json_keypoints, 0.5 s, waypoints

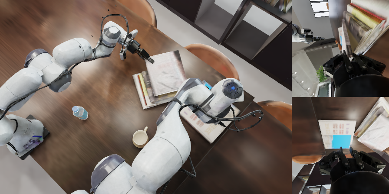R 728 -387 263, 22 2 -97, 9 100 4, 34. L 767 16 119, 3 -98 -20, 17 20 -96, 18. Camera 300 -326 1198, 24 20 -95, 64 -77 0
{"right": {"points": [700.9, -390.0, 380.4, 725.2, -414.4, 262.3, 729.8, -360.3, 264.5]}, "left": {"points": [763.0, 133.6, 142.7, 770.0, 19.9, 100.5, 763.6, 12.3, 136.8]}}

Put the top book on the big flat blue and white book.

{"right": {"points": [701.6, -412.3, 387.0, 725.9, -439.2, 269.5, 726.2, -385.5, 269.5]}, "left": {"points": [763.7, 134.5, 160.7, 768.3, 18.8, 127.6, 765.4, 14.8, 147.4]}}
